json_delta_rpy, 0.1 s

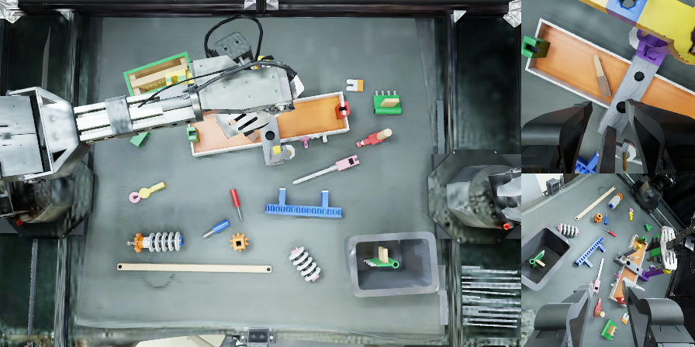R -8 -303 341, -2 70 -71, 72 50 48, 32. L 148 11 119, 11 18 -98, 57 -82 -8, 33. Camera -5 -7 717, 7 1 -100, 1 -100 0

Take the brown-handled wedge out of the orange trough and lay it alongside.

{"right": {"rotation": {"roll": -0.1, "pitch": -0.2, "yaw": 0.1}, "grip": 0.50}, "left": {"position": {"x": -1.9, "y": 0.5, "z": -4.5}, "rotation": {"roll": -0.4, "pitch": -1.0, "yaw": 3.9}, "grip": 0.53}}
